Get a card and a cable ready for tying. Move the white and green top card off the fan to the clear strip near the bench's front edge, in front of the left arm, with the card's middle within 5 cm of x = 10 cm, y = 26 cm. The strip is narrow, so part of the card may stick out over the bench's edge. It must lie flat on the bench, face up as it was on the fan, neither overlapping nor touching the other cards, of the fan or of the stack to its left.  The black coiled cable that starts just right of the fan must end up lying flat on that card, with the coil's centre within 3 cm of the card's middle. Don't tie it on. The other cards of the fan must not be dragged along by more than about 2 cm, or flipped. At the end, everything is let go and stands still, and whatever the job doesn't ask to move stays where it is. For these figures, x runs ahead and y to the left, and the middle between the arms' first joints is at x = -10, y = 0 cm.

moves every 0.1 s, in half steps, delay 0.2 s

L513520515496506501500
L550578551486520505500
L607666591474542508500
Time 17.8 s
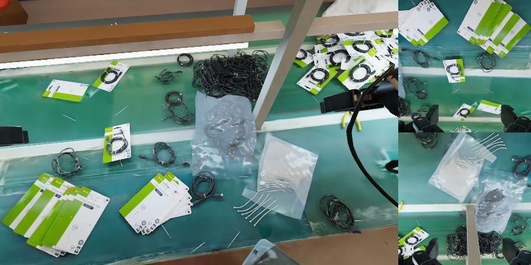C559 R573583316492588547401498488087 L413581295493586550401501485088

L601656583477540509500
L650738593465560512500
L620690565472548509500
L661766554461566515500
L627710531469552512500
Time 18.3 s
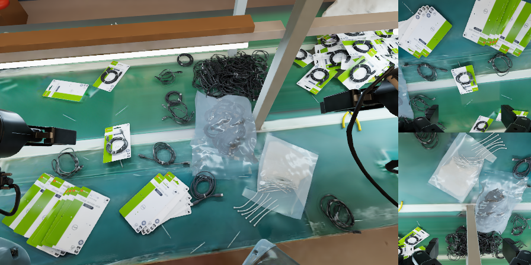C559 R573583316492588547401498488087 L426601306498591541400497503088

L659780504460568516500
L621716492469552512500
L637768456461566515500
L600702458471552511500
L602732427466560514500
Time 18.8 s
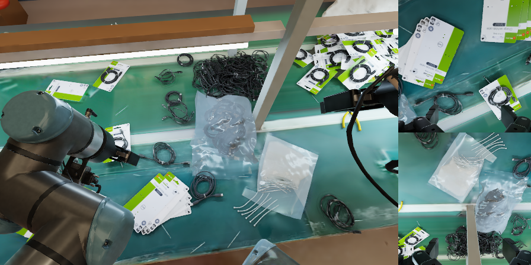C559 R573583316492588547401498488087 L447637311502597523406493534088

L590724408466560514500
L566676420474548511500
L547640428479538508500
L527586452486524505500
L516550470492514503500
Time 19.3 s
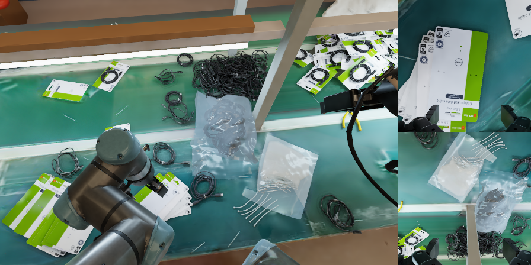C559 R573583316492588547401498488087 L462670301500600506421496561088

L509526484497508502500
L504514492
L502506496
L501504497
hold
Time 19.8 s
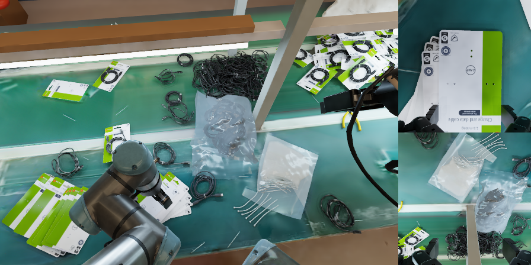C559 R573583316492588547401498488087 L465678296498600502426497567088

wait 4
L499500491
L495502479
L496514481
L497526485
L499524491
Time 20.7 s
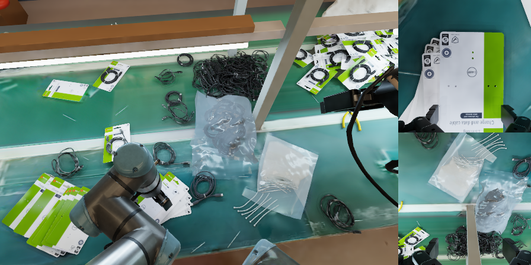C559 R573583316492588547401498488087 L464679295498600502426497568088

L499526496
L499526498
L499520498
L499518498
L499512498
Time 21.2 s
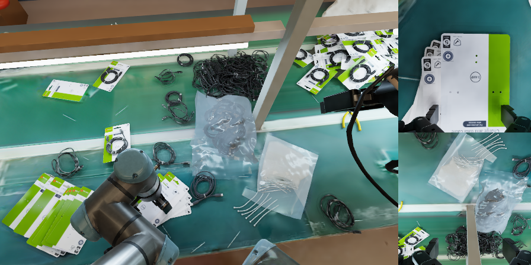C559 R573583316492588547401498488087 L464682293498600502426497568088

L500508500
L493504505
L488502508
L480502514500496500500
L472500519500492500500
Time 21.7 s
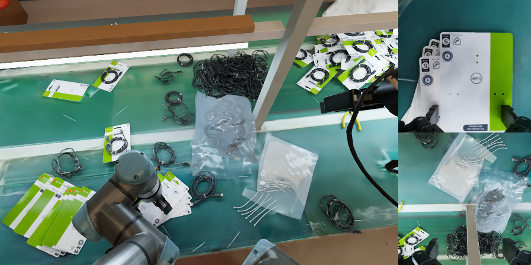C559 R573583316492588547401498488087 L464684293498600502426497568088

L467500523500490500500
L464500522500488500500
L463498523500488500500
L462498522500486500500
L460498523500486500500
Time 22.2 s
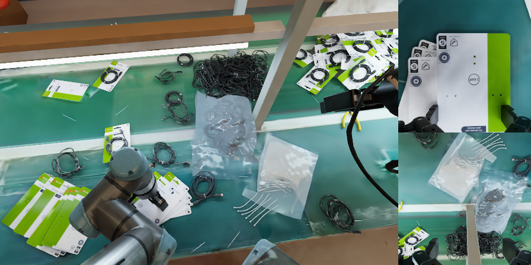C559 R573583316492588547401498488087 L460684296498600502424497565088

L459500521500486500500
L459500521499486498500
L458500520499488498500
L459500519499488498500
L459498519499488498500
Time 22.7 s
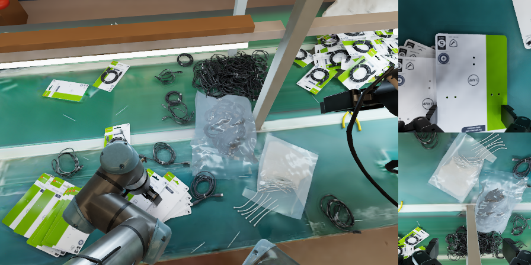C559 R573583316492588547401498488087 L454684299498600502420497559088

L459498519499486498500
L458498517499486498500
L464500515500488500500
L471500511500490500500
L479500508500494500500
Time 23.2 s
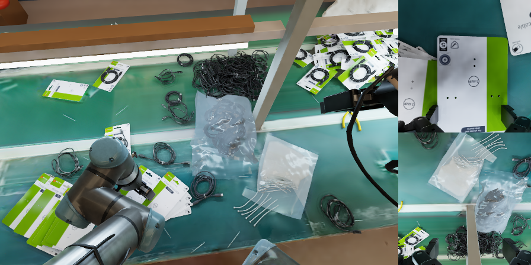C559 R573583316492588547401498488087 L448684301498600501416498554088

L483498507
L493488505
L502478499
L500476507497494502500
L500476517497490502500
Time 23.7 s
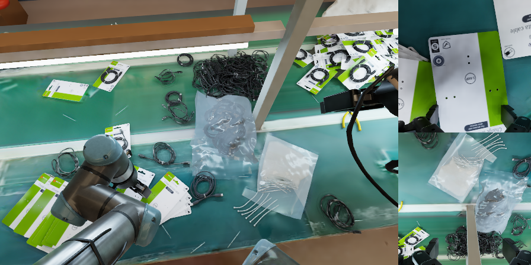C559 R573583316492588547401498488087 L445684303498600501414498552088

L495480525494486502500
L493484529492484503500
L491488528492484503500
L491492528492484503500
L493494525495486503500
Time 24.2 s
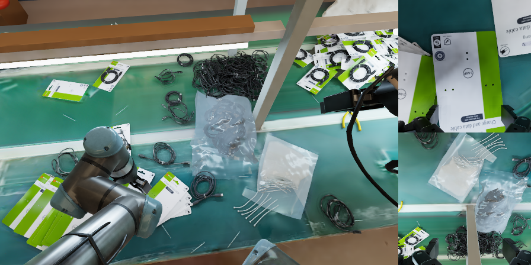C559 R573583316492588547401498488087 L445681305497600499412498547088

L493494522495488503500
L492494520497488502500
L494494519497490502500
L493494517496490501500
L494496516496492501500
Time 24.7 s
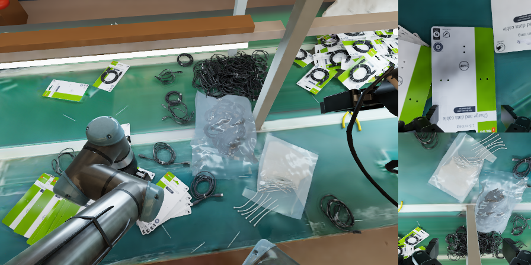C559 R573583316492588547401498488087 L444680308496600496409498541088

L493496515496492501500
L495496513497492502500
L495496513497492502500
L496496512497494502500
L495498511498494501500
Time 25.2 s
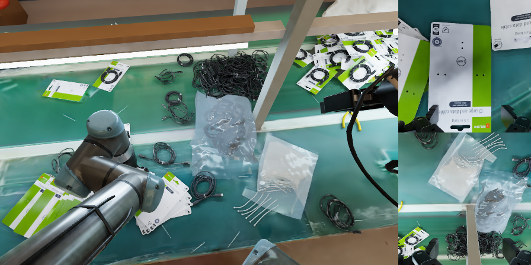C559 R573583316492588547401498488087 L443679311495600494407498538088

L497498509
L496498508498494501500
L496498508
L496498508
L496498508498496501500
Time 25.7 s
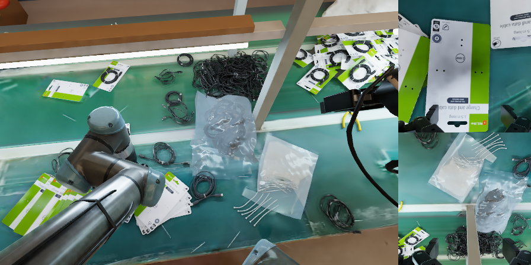C559 R573583316492588547401498488087 L442679312495600493406498535088

L496498508498496501500
L497498509498494501500
L497496509498494501500
L497496509497494499500
L497498507
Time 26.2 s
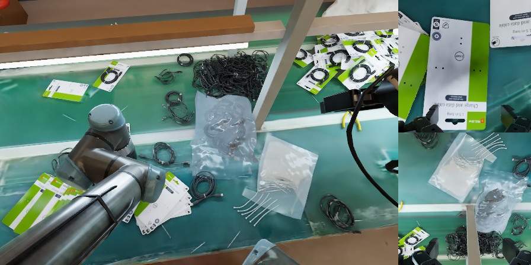C559 R573583316492588547401498488087 L442679313494599492406497533088

L498498504501458504500
L499498503503422508500
L498500501505386511500
L498500501506364513500
L498500501507350514500
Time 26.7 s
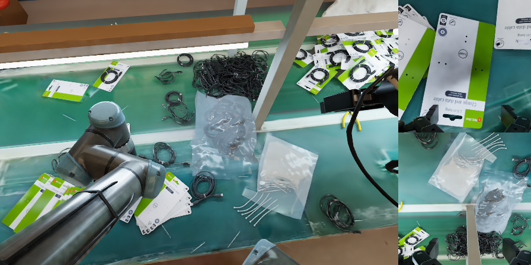C559 R573583316492588547401498488087 L442678314494599491402496519088

L498500501509344516500
L498498501509342516500
L500498500509340516500
L500498500508380512500
L500498500506418508500
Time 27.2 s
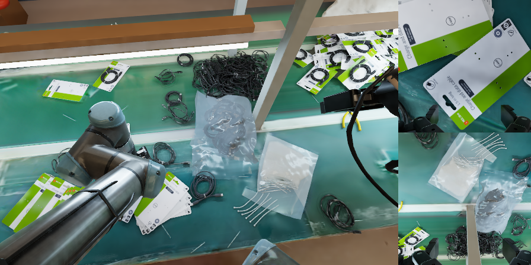C559 R573583316492588547401498488087 L442678314494599490417490445088

L500498500503454505500
L500498500501476502500
L501498502501488502500
hold
hold
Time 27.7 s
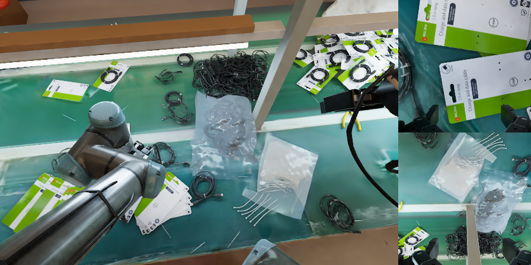C559 R573583316492588547401498488087 L441678314494599490448488416088

hold
hold
hold
hold
hold
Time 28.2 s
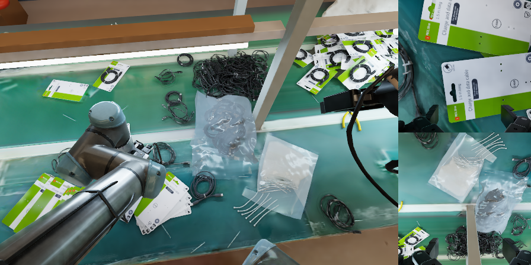C559 R573583316492588547401498488087 L442678314494599490450488414088

L489506498501492497500
L477510494501482497500
L471514493502476496500
L474514494502476499500
L481510494502478499500
L488520496500486500500
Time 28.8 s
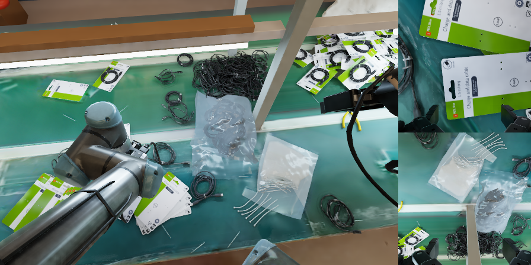C559 R573583316492588547401498488087 L440679314495599491454490412088

L493530497500490500500
L496532498
L498534497
L498532497
L498526497
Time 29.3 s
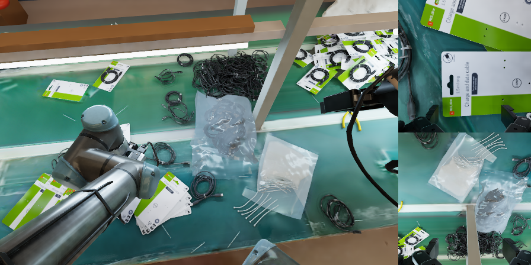C559 R573583316492588547401498488087 L438681314496600491460490409088

L498522497
L499516498
L499512498
L496508491
L493506483
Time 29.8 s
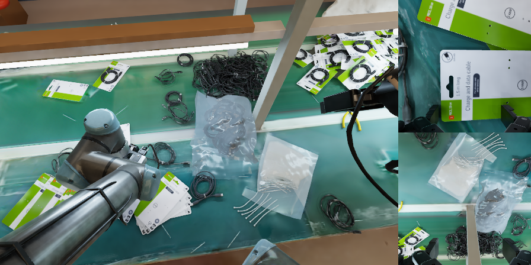C559 R573583316492588547401498488087 L438685314496600491460490409088

L491504472500496500500
L488502465
L487502463500494500500
L486502459500494500500
L486502456500494500500
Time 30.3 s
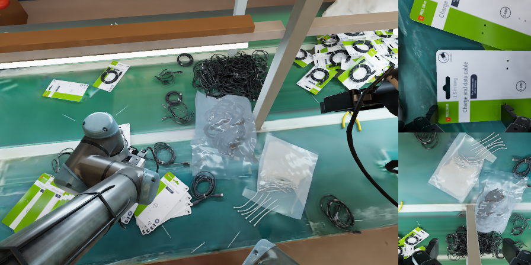C559 R573583316492588547401498488087 L437685311496600491461490408088

L489502459
L490500458
L492500457
L493500459500496500500
L494502460
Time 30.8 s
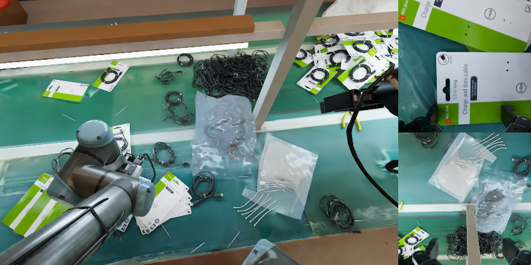C559 R573583316492588547401498488087 L435685305496600491463490408088

L495502462
L497502463
L497502468
L498502470
L498502472
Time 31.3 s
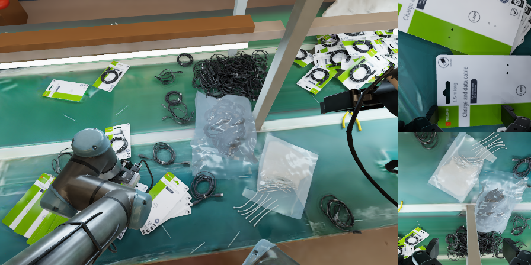C559 R573583316492588547401498488087 L435685300496600491464490407088

L497502475
L498500477
L498500480
L498500480
L499502484
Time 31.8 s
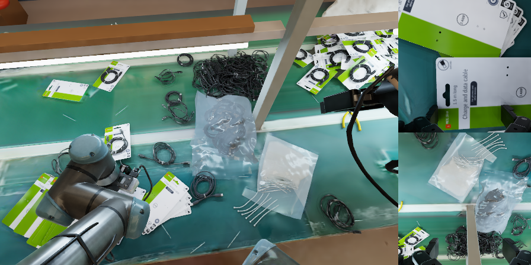C559 R573583316492588547401498488087 L434685296496600491464490407088

L499502484
L500502486
L500502486
L501502487
L499502488
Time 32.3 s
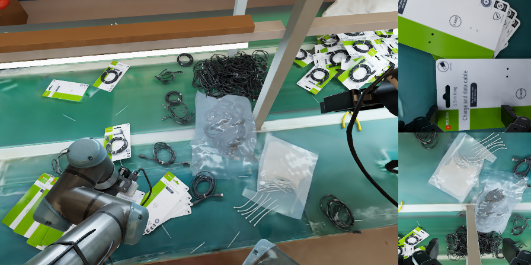C559 R573583316492588547401498488087 L434685293496600491464490407088

L499500488
L500500490
L500500490
L500502490
L499502488
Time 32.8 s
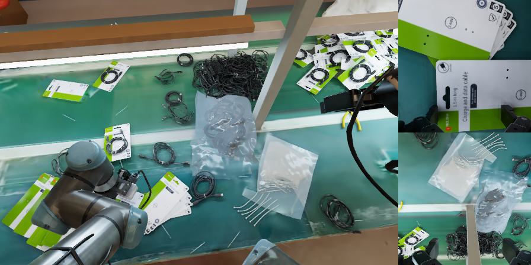C559 R573583316492588547401498488087 L434685292496600491464490407088

L499502488
L499502488
L499502491
L499502491
L500502493
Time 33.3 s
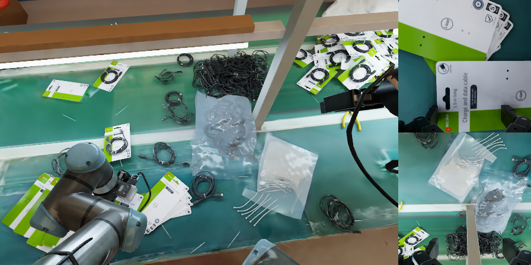C559 R573583316492588547401498488087 L434685291496600491464490407088

L501502494
L499500496
hold
hold
hold
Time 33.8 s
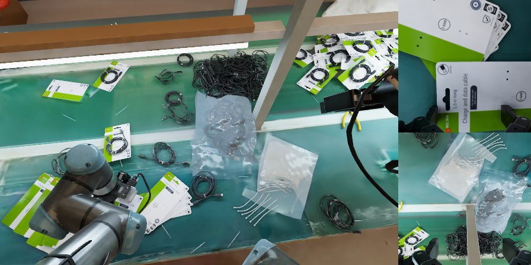C559 R573583316492588547401498488087 L434685290496600491464490407088

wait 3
L499502488
L498502477
L497502471502502499500
L498500465
L497500461
L498500462
L497500461
L498500458
